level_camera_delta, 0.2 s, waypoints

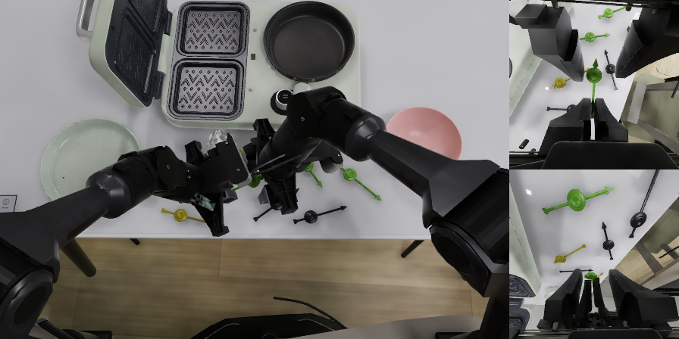R -25 791 265, -36 92 -14, 31 -2 -95, 42. L -79 806 254, 41 90 13, 30 1 -95, 2. Camera 857, -4 94 34, 100 4 0

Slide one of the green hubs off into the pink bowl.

R492506503503501502499 L500500500499499500498
